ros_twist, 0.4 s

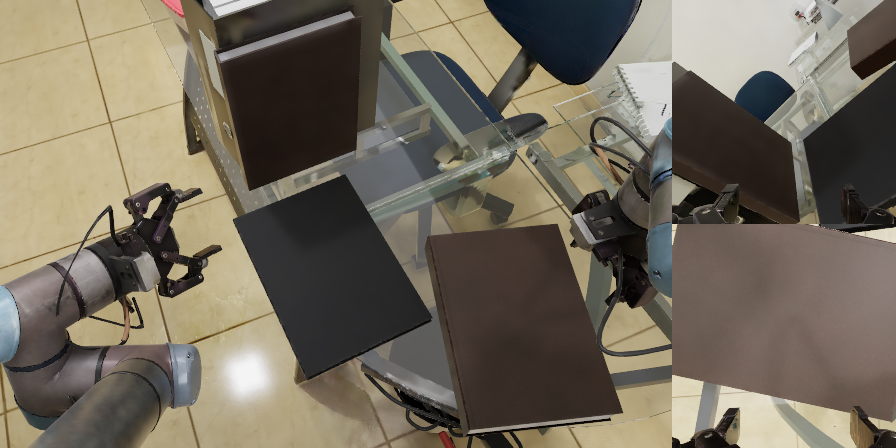R 412 -476 125, 0 0 -100, 100 -8 0, 87. L 684 3 155, 40 -84 -37, -67 1 -74, 82. Camera 204 -3 871, 48 -19 -86, -38 -92 -1

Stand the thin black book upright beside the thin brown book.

right_twist: {linear: {x: 0.000, y: 0.000, z: 0.000}, angular: {x: 0.00, y: 0.00, z: 0.00}}
right_gripper: {position: 0.087}
left_twist: {linear: {x: -0.133, y: -0.030, z: -0.140}, angular: {x: 0.08, y: -0.60, z: -0.04}}
left_gripper: {position: 0.082}
